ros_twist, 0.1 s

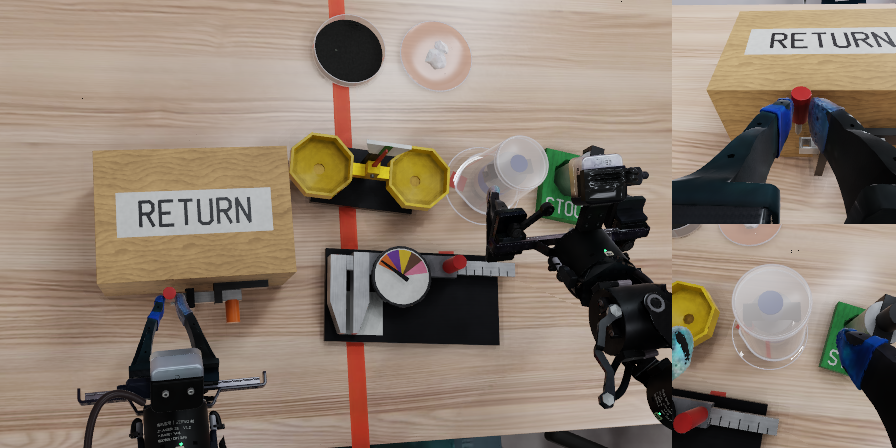R 345 -170 120, 75 8 -66, 11 -99 0, 89. L 234 207 105, 97 6 -22, 6 -100 -2, 11. Camera 152 207 873, 20 -20 -96, -4 -98 20

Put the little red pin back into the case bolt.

right_twist: {linear: {x: 0.000, y: 0.000, z: 0.000}, angular: {x: 0.00, y: 0.00, z: 0.00}}
right_gripper: {position: 0.090}
left_twist: {linear: {x: -0.004, y: -0.001, z: -0.027}, angular: {x: 0.00, y: 0.00, z: 0.00}}
left_gripper: {position: 0.000}
